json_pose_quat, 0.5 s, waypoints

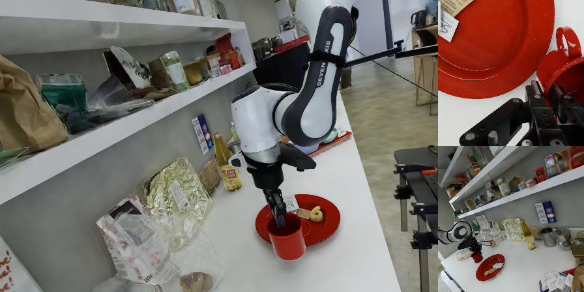R 522 201 113, 2 0 -100, -49 87 -1, 11. Camera 332 716 525, 47 -83 -29, -87 -38 -31
{"arm": {"position": [0.522, 0.201, 0.113], "rotation": [0.011, -0.255, 0.967, -0.002], "gripper": 0.011}}

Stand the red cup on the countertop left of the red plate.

{"arm": {"position": [0.529, 0.243, 0.087], "rotation": [0.000, -0.332, 0.943, -0.002], "gripper": 0.000}}
